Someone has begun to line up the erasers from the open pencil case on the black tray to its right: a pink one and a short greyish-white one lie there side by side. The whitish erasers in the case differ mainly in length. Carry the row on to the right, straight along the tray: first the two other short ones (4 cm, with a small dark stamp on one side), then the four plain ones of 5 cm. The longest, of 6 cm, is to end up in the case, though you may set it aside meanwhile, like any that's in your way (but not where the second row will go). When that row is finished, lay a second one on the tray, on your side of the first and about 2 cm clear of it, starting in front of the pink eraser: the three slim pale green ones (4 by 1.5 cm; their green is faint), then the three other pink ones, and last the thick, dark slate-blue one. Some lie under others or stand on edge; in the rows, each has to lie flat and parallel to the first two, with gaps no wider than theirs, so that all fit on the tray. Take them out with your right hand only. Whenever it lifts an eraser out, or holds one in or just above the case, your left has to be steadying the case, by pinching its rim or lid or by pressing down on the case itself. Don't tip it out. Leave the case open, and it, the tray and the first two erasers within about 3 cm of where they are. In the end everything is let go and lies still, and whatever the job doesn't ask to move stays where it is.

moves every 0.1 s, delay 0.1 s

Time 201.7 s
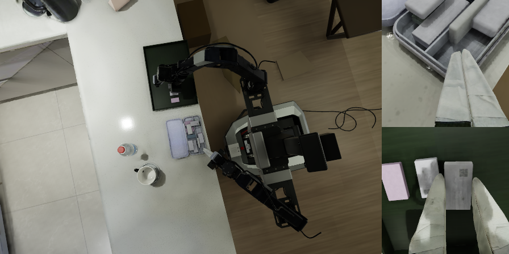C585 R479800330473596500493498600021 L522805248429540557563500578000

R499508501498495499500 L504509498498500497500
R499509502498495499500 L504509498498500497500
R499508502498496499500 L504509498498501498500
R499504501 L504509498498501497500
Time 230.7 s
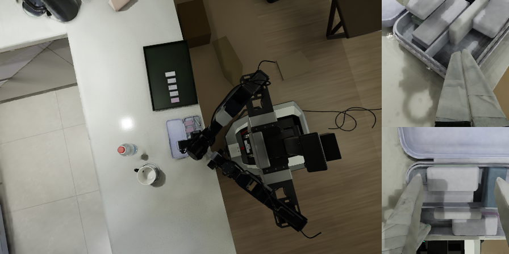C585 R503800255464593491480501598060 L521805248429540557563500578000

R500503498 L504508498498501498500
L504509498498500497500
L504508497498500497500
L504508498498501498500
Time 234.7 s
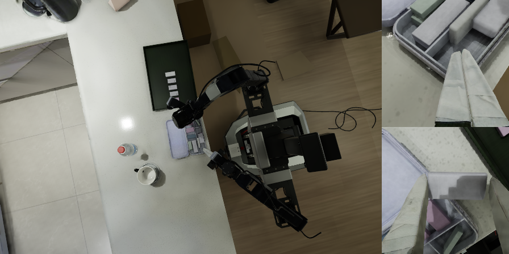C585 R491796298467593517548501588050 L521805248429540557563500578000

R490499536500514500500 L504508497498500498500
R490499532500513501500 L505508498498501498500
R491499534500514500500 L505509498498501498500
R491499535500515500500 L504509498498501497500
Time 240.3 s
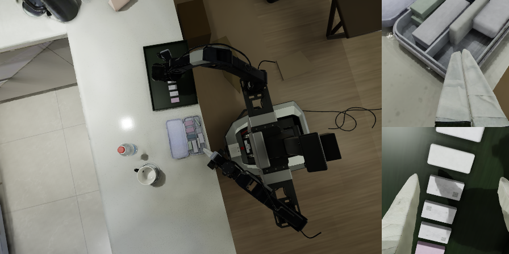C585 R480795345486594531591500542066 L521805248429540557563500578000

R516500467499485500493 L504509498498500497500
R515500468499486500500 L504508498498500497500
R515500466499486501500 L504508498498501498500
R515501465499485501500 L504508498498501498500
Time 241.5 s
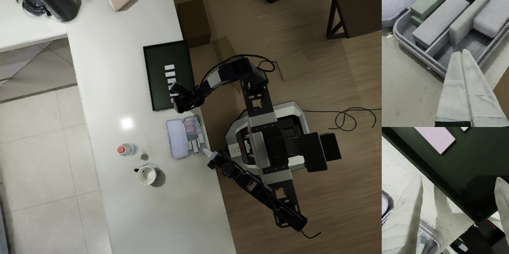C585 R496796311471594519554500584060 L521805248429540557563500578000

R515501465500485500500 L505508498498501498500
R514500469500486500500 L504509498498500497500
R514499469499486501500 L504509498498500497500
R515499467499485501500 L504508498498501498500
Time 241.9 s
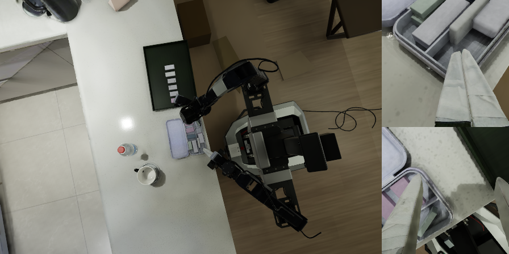C585 R501796299467593514538500593060 L521805248429540557563500578000

R514500470500486500500 L504508498498501498500
R514501468500486500500 L504508498498500498500
R515501466500485500500 L504509498498500497500
R513500470499486500500 L505509498498501497500
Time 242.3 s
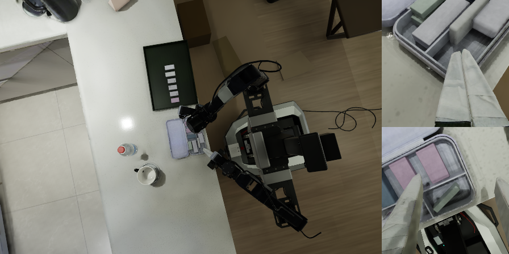C585 R506796287464593507520500598060 L521805248429540557563500578000

R514502469499486500500 L504508498498501498500
R514503467500485500500 L504508498498501498500
R514504469500486500500 L504508498498500497500
R512504473499488500500 L504509498498500497500
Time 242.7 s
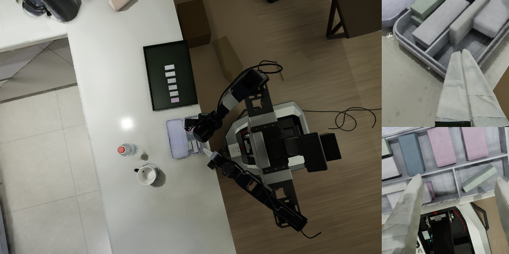C585 R511796276463593501501499600060 L521806248429540557563500578000

R510504477499490500500 L504509498498501498500
R508505481499492500500 L504508498498501498500
R507504483499493500500 L504508498498500498500
R506503486499494499500 L504509498498500497500
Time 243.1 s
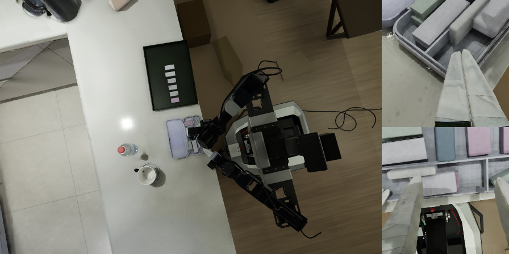C585 R514798269462593496489500599060 L521806248429540557563500578000

R504502491500496499500 L504508498498501497500
R503503493500497500500 L505508498498501498500
R503504493499496500500 L504508498498501498500
R504505492500496500500 L504508498498500498500
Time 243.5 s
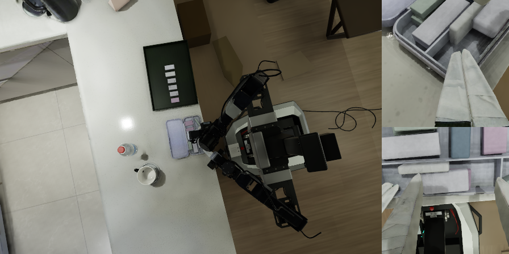C585 R515798265462592494484500599060 L521806248429540557563500578000

R505506493500496499500 L504509498498500498500
R505507493500496499500 L504508498498501497500
R503504495499497499500 L505509498498501497500
R503502497 L504508498498500498500
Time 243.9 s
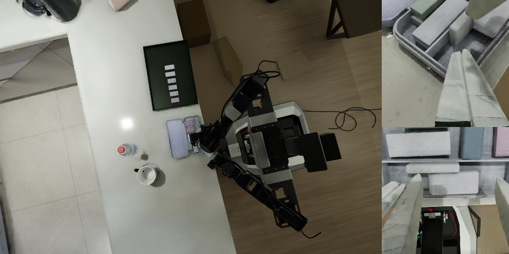C585 R515800263462592493480500598060 L521806248429540557563500578000

R502501498 L504508498498500498500
R502501498 L505508498498501497500
R502501498 L505508498498501497500
R502501498 L504509497498501498500
R502501498 L504509498498501498500
R502501498 L504508498498500497500
R502501499 L504508498498500497500
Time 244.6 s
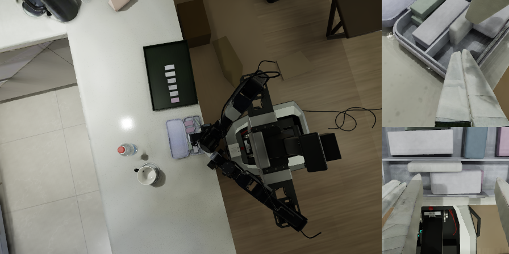C585 R516800263463593492479500598060 L521806248429540557563500578000

R502500499 L504508498498501498500
R502500499 L504508498498501498500
R501500499 L504509498498500497500
R501500499 L504508498498500497500
R501500499 L504508498498501498500
R501500498 L504508498498501498500
R501500498 L504508498498500498500
L504509498498500498500
L505508498498501497500
L505508498498501497500
L504509498498501498500
L504508498498501498500
L504508497498500497500
R502506501 L504508497498500497500
R503512501 L504508498498501498500
R503514502 L504509498498501498500
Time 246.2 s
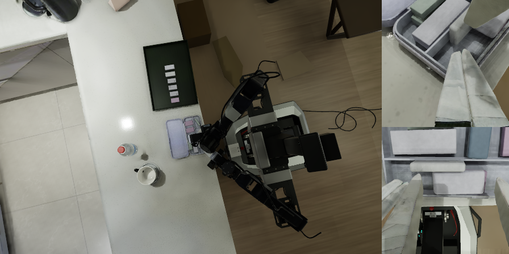C585 R516802262463592491479501598060 L521806248429540557563500578000

R502512503 L504509498498500497500
R501508501 L504508498498500497500
R500506501 L504508498498501498500
R500504501501500500484 L505508498498501498500
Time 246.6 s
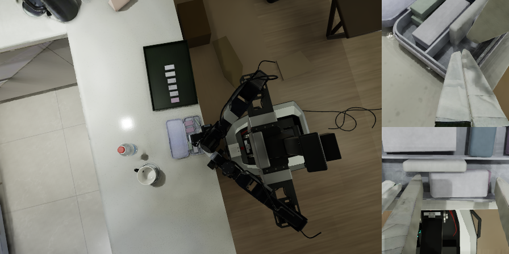C585 R517806263463593491478501598060 L521806248429540557563500578000

R500502501501500500484 L504508497498500497500
R500500500500500501491 L504508498498500497500
R500501500500500500493 L504508498498501498500
R500500499500500500494 L504508498498501498500
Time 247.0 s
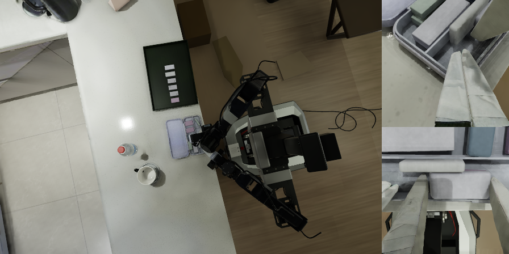C585 R517806263463593492479500598051 L521806248429540557563500578000

R500500500500500500494 L504508498498500498500
R499490499500500500504 L504509498498500497500
R497479497 L505509498498501497500
R491473511500507501500 L504508498498501498500
R484471524498514502500 L504508498498501498500
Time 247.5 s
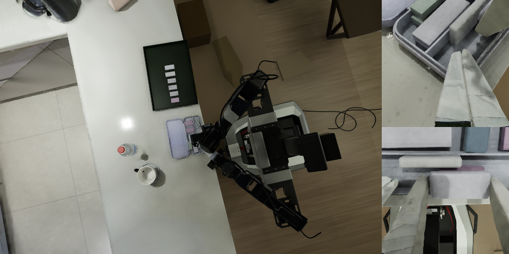C585 R517803264465593494479499598051 L521806248429540557563500578000

R482481536499517501500 L504508498498500497500
R482490539500517501500 L504508498498500497500
R486496534501514501500 L504508498498501498500
R488499536502514501500 L504508498498501498500
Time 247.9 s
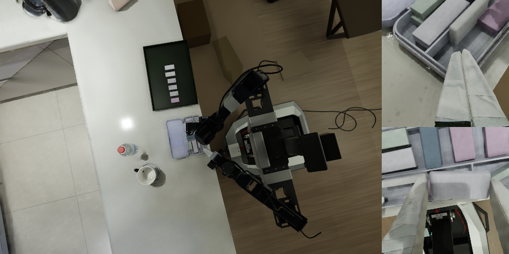C585 R511796274463593497498502600051 L521806248429540557563500578000

R487499538502515501500 L504508498498500498500
R487498535501514501500 L504508498498500498500
R485498535501514501500 L504508498498501498500
R485498537501516501500 L505508498498501497500
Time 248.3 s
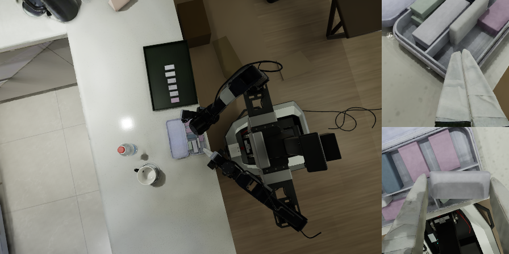C585 R507796287464593505515501599051 L521806248429540557563500578000

R486498534501515501500 L504508498498501497500
R486498534501514501500 L504508498498500498500
R485499536501515501500 L504509497498500498500
R486498534501514501500 L504508498498501498500
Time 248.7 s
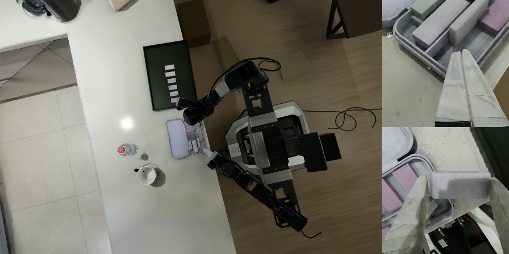C585 R502797299466593511533501594051 L521806248429540557563500578000

R486498534501514501500 L505508498498501497500
R484498536501516501500 L504508498498500497500
R485498533502514501500 L504508498498501498500
R486499534502514501500 L504508498498501498500
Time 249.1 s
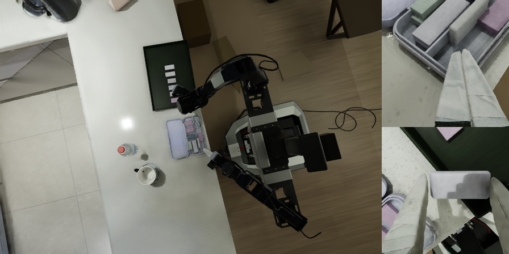C585 R497796311468593517550501586051 L521806248429540557563500578000

R485499536501516501500 L504508498498500497500
R486498533501514501500 L504508498498500497500
R485498534501514501500 L504508498498501498500
R485498536501515501500 L504508498498501498500
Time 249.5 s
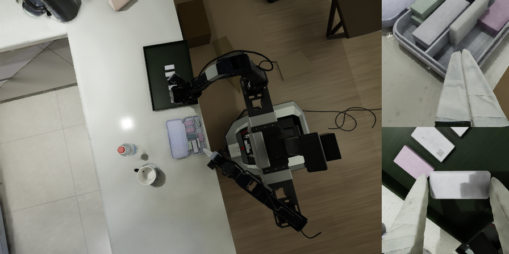C585 R492796323472593523565501576051 L521806248429540557563500578000

R486499533502514501500 L504509498498501498500
R487499534502514500500 L504509498498500498500
R485498537501515500500 L504508498498500498500
R486498534501514501500 L504508498498501497500
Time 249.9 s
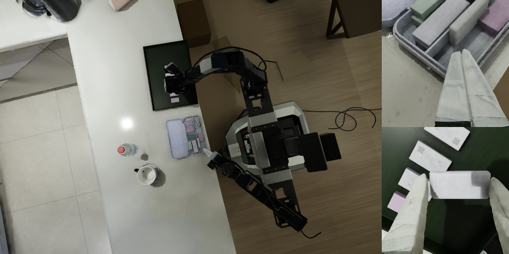C585 R487796335477593528577501563051 L521806248429540557563500578000

R486498534501515501500 L505508498498501497500
R486499536502515500500 L504508498498500498500
R486499532502513501500 L504508498498501498500
R486501535502514501500 L505508498498501497500
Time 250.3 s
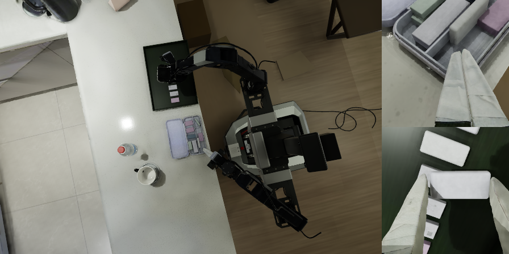C585 R482796347482593531588501548051 L521806248429540557563500578000

R487502535501515500500 L504509498498500497500
R487503533502514500500 L504508498498501498500
R490504529502511500500 L504508498498501498500
R491505523502509501500 L504508498498500497500
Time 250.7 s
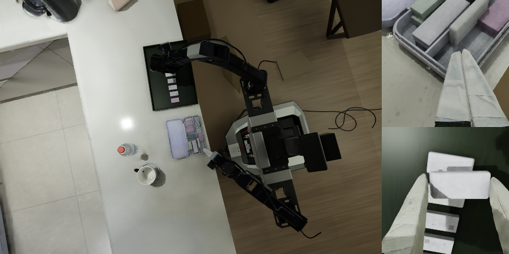C585 R478798358488593534595500531051 L521806248429540557563500578000

R493505519501508501500 L504509497498500497500
R495504515501507500500 L504508498498501498500
R496503514502506500500 L504508498498501498500
R497503511502504500500 L504508498498500498500
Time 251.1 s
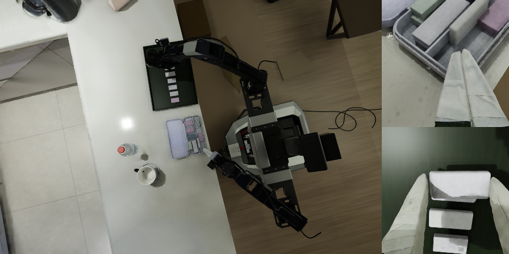C585 R475800364491593535597501523051 L521806248429540557563500578000

R498504509502504500500 L504508498498500498500
R499504508501505500500 L504508498498501497500
R499505508501504500500 L505508498498501497500
R499504508502504500500 L504508498498500498500
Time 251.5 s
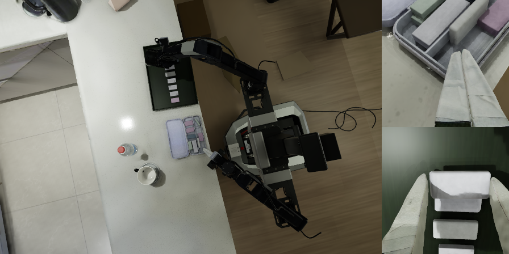C585 R474802365493593535598500519051 L521806248429540557563500578000

R499502507502503501500 L504508498498501498500
R500500505 L505508498498501498500
R501498505 L504508498498500498500
R502498504 L504508498498500498500
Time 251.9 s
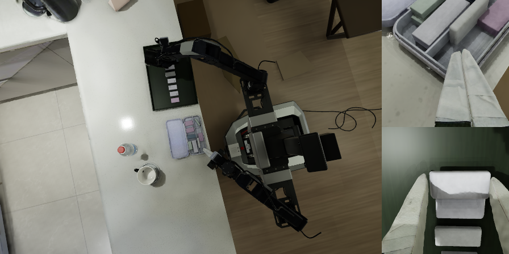C585 R474804366494593535599500517051 L521806248429540557563500578000

R501498504 L505509498498501497500
R501498504 L505508498498501497500
R501498504 L504508498498501498500
R501498504 L504508498498501498500
R501498504 L504508498498500497500
R501498504 L504509498498500497500
R501498504 L504508498498501498500
R501498504 L504508498498501498500
R500499502 L504508498498500498500
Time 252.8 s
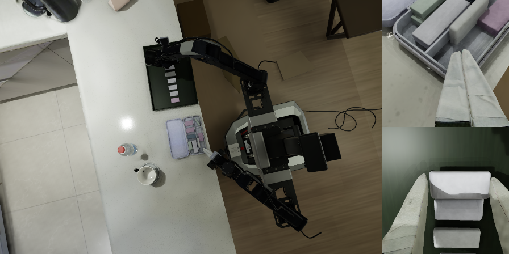C585 R474804367494593536599500516051 L521806248429540557563500578000

L504508498498500498500
L505508498498501497500
L505508498498501497500
L504508498498501498500
R500505499499500499500 L504508498498501498500
R499510498497500499500 L504508498498500498500
R498510497 L504509498498500497500
R500511498 L505508498498501497500
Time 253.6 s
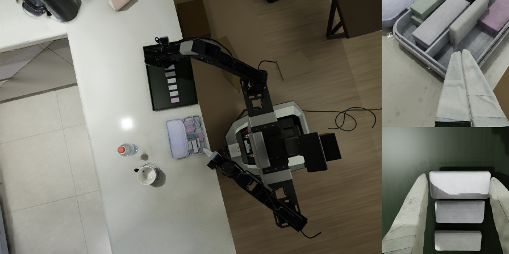C585 R474805367494593536599500516051 L521806248429540557563500578000

R500508497 L505508498498501498500
R500507497 L504508498498501498500
R499504497498500499514 L504509498498500498500
R500503498498500499507 L504508498498500498500
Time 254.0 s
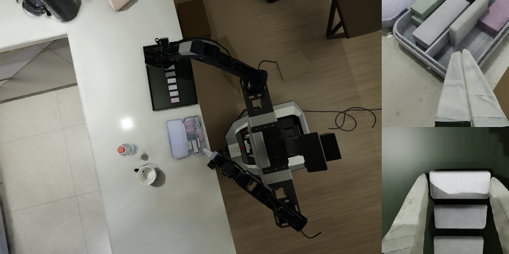C585 R474807367495593536599500515053 L521806248429540557563500578000

R499502498 L504508498498501497500
R499501498 L505509498498501497500
R499501498 L504508498498500498500
R499501497 L504508498498501498500
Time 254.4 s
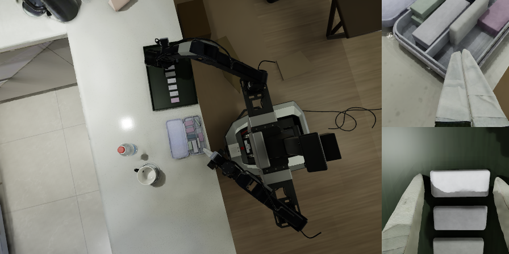C585 R474808367495593536599499515058 L521806248429540557563500578000

R499501497 L505508498498501497500
R498488498498499500500 L504508498498500497500
R496476498498498500500 L504508497498500498500
R500469485498491500508 L504508498498501498500
R505467471497484499508 L505508498498501498500
R512478461496483498505 L504508498498500498500
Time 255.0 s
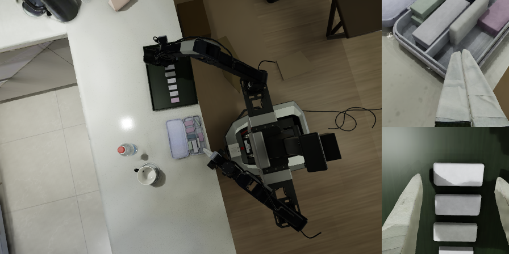C585 R474799365494594535598498522063 L521806248429540557563500578000

R515491459496484498500 L504508498498500497500
R516499465497487497500 L505508498498501497500
R516501465497487496494 L505508498498501498500
R515501463497486497494 L504508498498501498500
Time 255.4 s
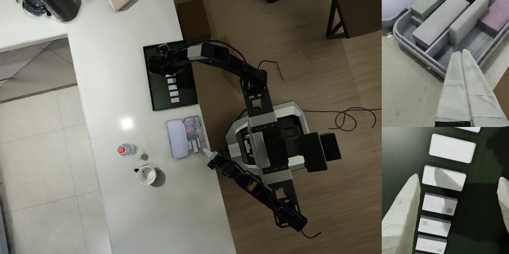C585 R479795352491595531591495541064 L521806248429540557563500578000

R515501464497487498500 L504508498498501497500
R514500464497487498500 L504508498498500498500
R514501463497486497500 L504508498498500498500
R513501465497486497500 L504508498498501497500
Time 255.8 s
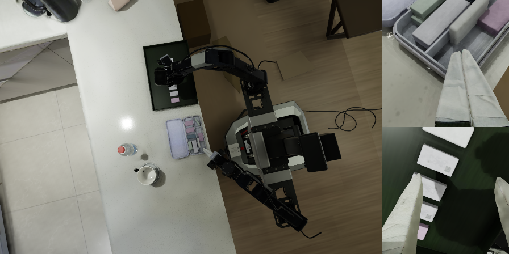C585 R484795339489596527583493556060 L521806248429540557563500578000

R513501465497486497500 L505508498498501497500
R513500464496486498500 L504508498498500498500
R513500466496487498500 L504508498498501498500
R513500465497487497500 L505508498498501498500
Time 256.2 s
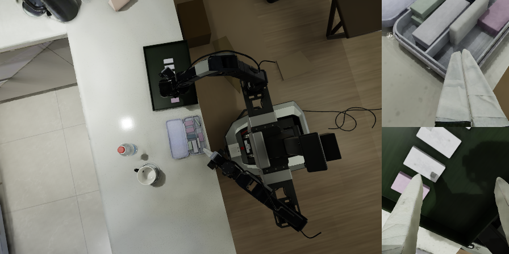C585 R489795326488597523571493570060 L521806248429540557563500578000

R514501463497486497500 L504508498498500498500
R513501465497486497500 L504508498498500498500
R514501466497486497500 L505508498498501497500
R514500464497486497500 L505508498498501497500
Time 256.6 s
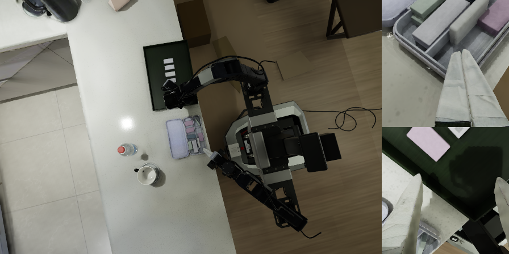C585 R493795313487597518557493582060 L521806248429540557563500578000

R514500466497487497500 L504508498498501498500
R514500465497486497500 L504508498498501498500
R514500464497486497500 L504508498498500498500
R513500466497487497500 L504509498498500497500
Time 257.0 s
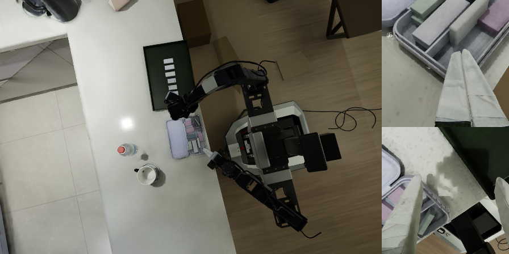C585 R498795301487598514542493591060 L521806248429540557563500578000

R513500465497487498500 L504509498498501497500
R514500463497486497500 L504508498498501498500
R514501466498486497500 L504508498498501498500
R514501465498486497500 L504508498498500498500
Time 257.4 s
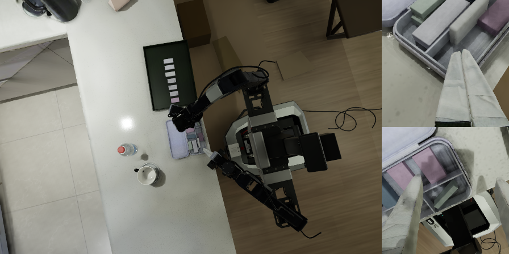C585 R503795288488599509525494597060 L521806248429540557563500578000

R515501464497486497500 L504508498498500498500
R513501465497487497500 L504508498498501497500
R514502466497487497500 L505508498498501497500
R514503465497486496500 L504508498498500498500
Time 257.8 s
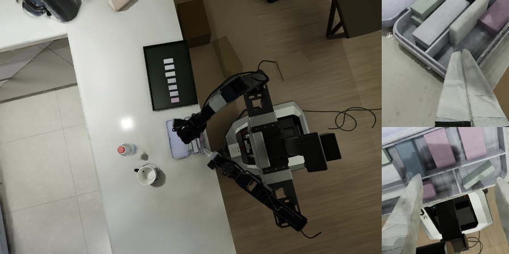C585 R507795276489599505508496600060 L521806248429540557563500578000

R514503467498487496500 L504508498498501498500
R508502479498493498500 L504508498498501498500
R507503483498494498500 L504508498498500498500
R507505483498493498500 L504508498498500498500
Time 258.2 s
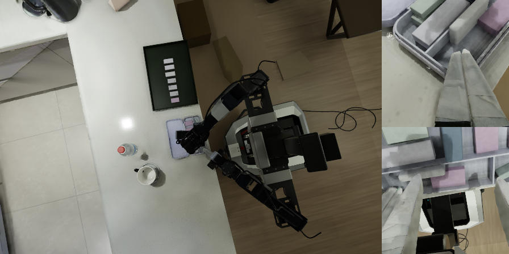C585 R511796266491600502494497600060 L521806248429540557563500578000

R507505482498493498500 L505508498498501497500
R508505484498493498500 L505508498498501497500
R506503487498495498500 L504508498498501498500
R505504490499496498500 L504508498498501498500
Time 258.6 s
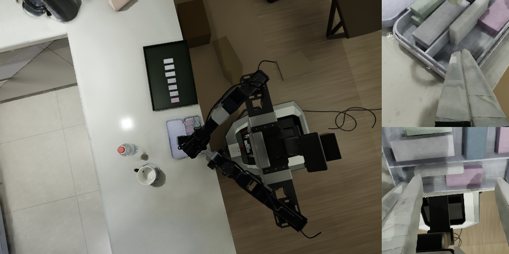C585 R513797261492600501487498599060 L521806248429540557563500578000

R504505491499496498500 L504508498498500498500
R505506492499496498500 L504508498498500498500
R505505492499496498500 L504508498498501497500
R505504492498496499500 L505508498498501497500
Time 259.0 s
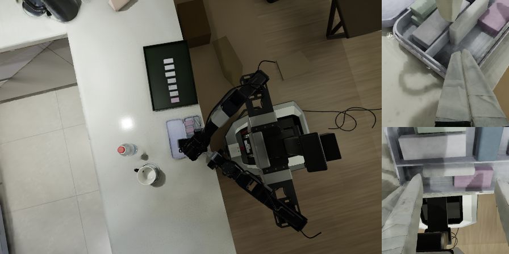C585 R514799259494600500482498598060 L521806248429540557563500578000

R503503494498497499500 L504508498498500498500
R503502496 L504508498498501498500
R503501498 L505508498498501498500
R503500498 L504508498498500498500
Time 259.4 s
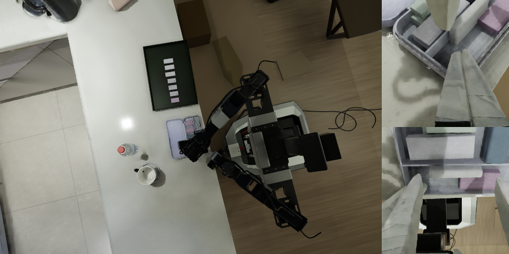C585 R514800257493600499480499598060 L521806248429540557563500578000

R503501498 L504509498498500498500
R503501498 L505509498498501497500
R503501498 L505508498498501497500
R503501498 L504508498498501498500
R503500498 L504508498498500498500
R503500498 L504508498498500498500
R503500498 L504508498498501497500
R502501497 L505508498498501497500
R502501497 L504508498498501498500
R503501498 L504508498498501498500
R503500498 L504508498498500498500
R503500498 L504508498498500498500
R502500497 L504508498498501498500
R502500497 L505508498498501497500
R503500498 L504508498498501498500
R503500498 L504508498498501498500
R503500498 L504508498498500498500
R503501498 L504508498498500498500
R503501498 L504508498498501497500
R503501498 L505508498498501497500
R503500498 L504508498498500498500
R503505498 L504508498498500498500
R502510500499500498500 L504508498498501498500
R502512500 L505508498498501498500
R502511501 L504508498498501498500
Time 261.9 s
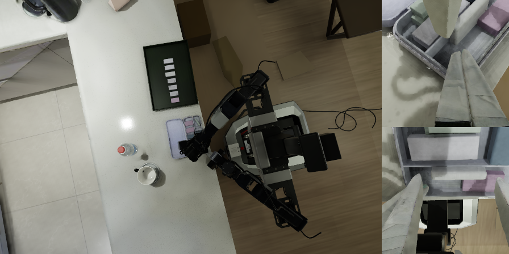C585 R514802257494600498480500598060 L521806248429540557563500578000

R501508500 L504508498498501497500
R501506500 L504508498498500497500
R501504500499500499483 L504508498498500498500
R501502500499500499483 L504508498
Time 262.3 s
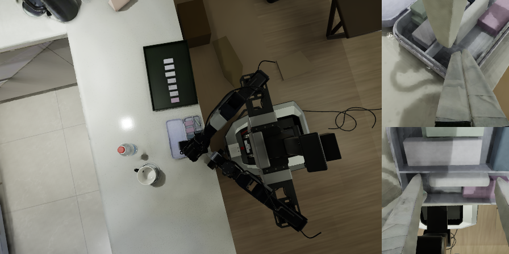C585 R515804257495600498480500598056 L521806248429541557563500578000

R501501500500500499491 L505508498498501498500
R501500500500500499494 L505508498498501498500
R501501499500500499494 L504508498498501497500
R501501499500499499494 L504508498498501497500
